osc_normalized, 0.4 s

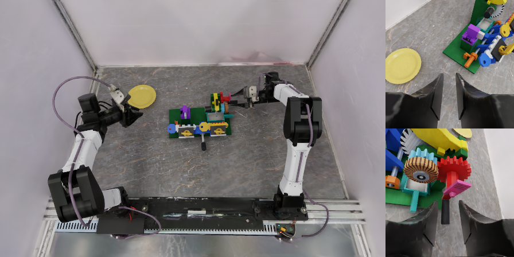R 462 -146 91, 5 97 -22, 87 6 48, 37. L 342 249 187, 63 -72 -30, -75 -66 0, 20. Camera -160 0 962, 48 4 -88, 2 -100 -3

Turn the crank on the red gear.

[0.012, 0.004, -0.068, 0.011, -0.007, -0.005, 0.18, 0.000, 0.000, 0.000, 0.000, 0.000, 0.000, 0.52]
